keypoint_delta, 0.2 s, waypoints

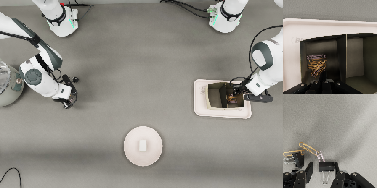R -469 1018 320, -1 100 0, 58 1 -81, 46. L 459 963 341, -21 98 0, -98 -21 5, 2. Camera 1035, -4 94 34, 100 4 0

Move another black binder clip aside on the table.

R500500500509500487491500512 L500500500477495501523505499
